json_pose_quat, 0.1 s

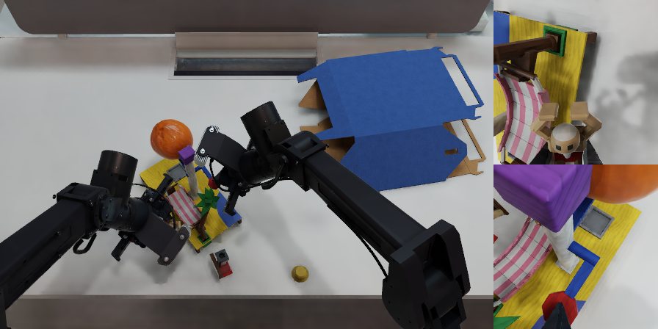R 437 72 115, 19 64 -75, 96 -29 0, 0. L 371 174 70, 29 -36 -89, -68 58 -46, 21. Camera -3 10 867, 53 1 -85, 1 -100 -1
{"right": {"position": [0.437, 0.072, 0.115], "rotation": [0.212, -0.751, -0.557, -0.285], "gripper": 0.000}, "left": {"position": [0.371, 0.174, 0.070], "rotation": [0.059, -0.397, 0.886, -0.232], "gripper": 0.021}}

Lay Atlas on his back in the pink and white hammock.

{"right": {"position": [0.438, 0.070, 0.112], "rotation": [0.206, -0.754, -0.556, -0.281]}, "left": {"position": [0.373, 0.177, 0.074], "rotation": [0.108, -0.357, 0.913, -0.165], "gripper": 0.000}}
